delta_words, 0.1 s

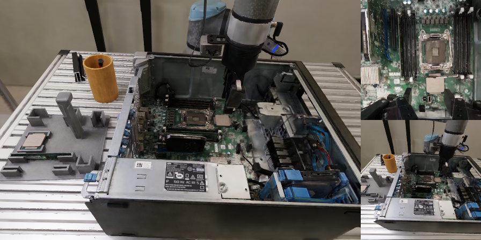R 136 357 414, 0 100 0, 8 0 100, 54. Camera 470, 4 72 70, 100 -5 0

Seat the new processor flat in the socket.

R right 23 down 18 away 17 ccw 4 open 1
